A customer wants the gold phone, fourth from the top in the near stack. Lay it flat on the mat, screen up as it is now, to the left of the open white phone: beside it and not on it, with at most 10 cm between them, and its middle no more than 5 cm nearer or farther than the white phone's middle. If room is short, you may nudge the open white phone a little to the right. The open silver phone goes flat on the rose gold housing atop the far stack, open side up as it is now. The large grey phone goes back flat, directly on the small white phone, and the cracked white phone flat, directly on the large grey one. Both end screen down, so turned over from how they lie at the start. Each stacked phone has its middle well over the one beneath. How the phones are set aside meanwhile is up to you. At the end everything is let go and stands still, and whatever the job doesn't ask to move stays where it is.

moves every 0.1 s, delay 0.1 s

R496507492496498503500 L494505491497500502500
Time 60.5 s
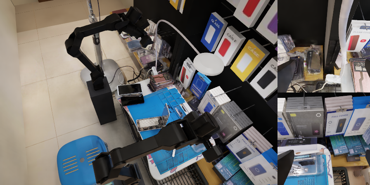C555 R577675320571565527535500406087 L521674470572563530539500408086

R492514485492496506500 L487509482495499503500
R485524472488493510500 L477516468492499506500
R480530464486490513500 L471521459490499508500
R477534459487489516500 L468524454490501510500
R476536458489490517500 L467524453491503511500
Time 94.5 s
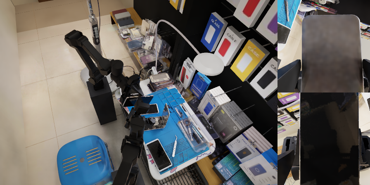C555 R501689368499512599466593489086 L506691371567516428533406509072

R503499468497501494500 L480499524503499500490
R508504464491502482500 L480509535515497500490
R513508467486503472500 L484518539526495499490
R517509474482502466500 L490523537535496499490
R517511478480500466500 L495526535538498500490
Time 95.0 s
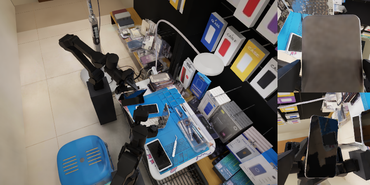C555 R505690354507525597492597476086 L499695386570532436532406488072

R518511480478497467500 L497526533539501501490
R519511480477496468500 L497527533539502503490
R519511479476493470500 L497526532538505505490
R519512478475491471500 L498526533538507507490
R520513478474488473500 L497525532536510509490
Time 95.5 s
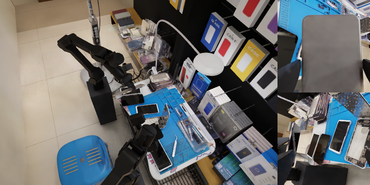C555 R514695343520552583545570445086 L496707403564569466533436431072

R518513479473485476500 L497525532536511510490
R519513479474482479500 L497527532534512512490
R517515479474479482500 L497528531532514514490
R516517479476477485500 L498533525523511512490
R515518480478475487500 L499536519515508509490
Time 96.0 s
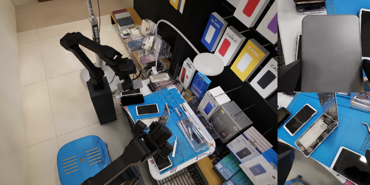C555 R523702332520577560582520446086 L494720419544590500520490403072

R514520481480473490500 L500538513507503505490
R513520482481470492500 L501538509503501502490
R511522482484467495500 L500529505
R511523483487466497500 L500520502
R510524483490465499500 L500513500
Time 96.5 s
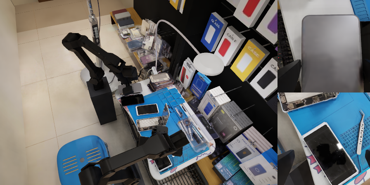C555 R529713323505591541600498493086 L494736424539592507516500401072

R510524484493465500500 L500511500
R508520486496471501500 L499507500
R506516489499476501500 L499504501
R503508494500488501500
R502502498500496500500
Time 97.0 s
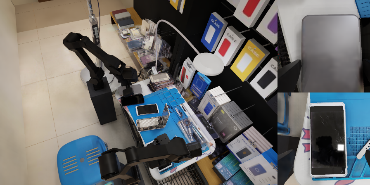C555 R532722317485593532591501542086 L494739424539592507516500401072

hold
hold
hold
hold
R500513502499501500500 L500500500500500500515
R499527504498501500500 L500499500500500500515
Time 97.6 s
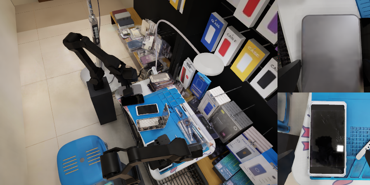C555 R532723317484593532590501544086 L494739424539592507516500401073

R498536505497501500500 L497488499500500500512
R499536505498501499500 L495477499
R499527503 L487470498
R500518501 L479467497
R501513500 L479471497
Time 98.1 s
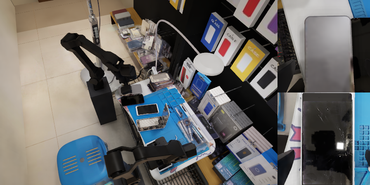C555 R532737319486595529591500542086 L492732424539592506515501401086

R500514500 L482477498
R500508500 L491488499
R500503500 L497495499
hold
hold
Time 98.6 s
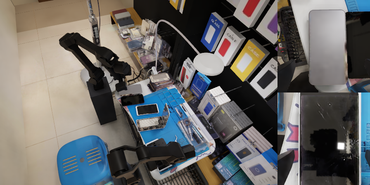C555 R532742318485595529591501542086 L485723423539592507515501401086

hold
hold
hold
R500500500499500500476
R500500500499501500476
R500499500500500499488
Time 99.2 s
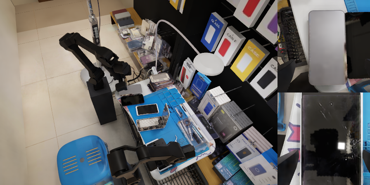C555 R532742318485595529591501542075 L485723423539592507515501401086

R499500499500500500490
R500500500500500500490
R500500500500500500490
R499485501500503500490
R499470502500504499490
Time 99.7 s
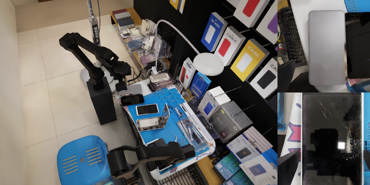C555 R532741318486595529591501542074 L485722423539592507515501401086

R497461508502515498490
R494460513503525497490
R493464516506532498490
R492467517509532499490
R492469517512532501490
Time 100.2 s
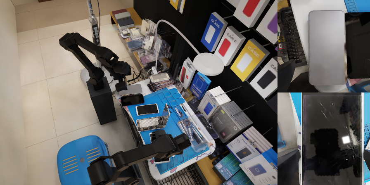C555 R530724323501594535600497507074 L485722423539592507515501401086

R491469518514531502490
R491470518516530504490
R490472519518528506490
R489474521521526509490 L502495495494497497500
R487476522523524511490 L503490489488495494500
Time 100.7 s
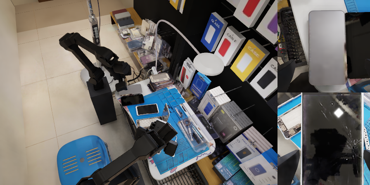C555 R525710332519584552589507455074 L485722422540591506516500401086

R486478523524521515490 L505482479478491491500
R484479524525519517490 L506476472471488489500
R483482525525516520490 L507471468466487489500
R482483526526514522490 L506470466463488490500
R482485526526512525490 L507470466462490492500
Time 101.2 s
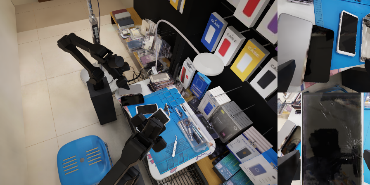C555 R518700345521564574561551439074 L488712410557579478530455416086

R480486526525509526490 L506470465461492494500
R481487525523507528490 L507469465461495496500
R481487525522506529490 L507469465460497497500
R482488524521504531490 L511471466460499499500
R482487523521502532490 L515473466461500500500
